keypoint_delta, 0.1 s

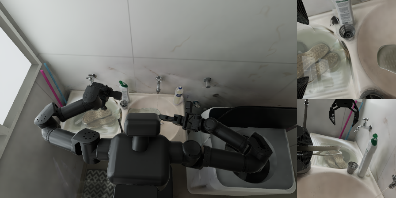R 77 1076 476, -84 43 34, 49 86 12, 7. L -271 1126 611, 4 99 15, -26 15 -95, 95. Camera 1363, 1 87 50, 100 -1 0

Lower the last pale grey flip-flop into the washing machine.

R567496462511509518506496518 L500500500501500505499501496
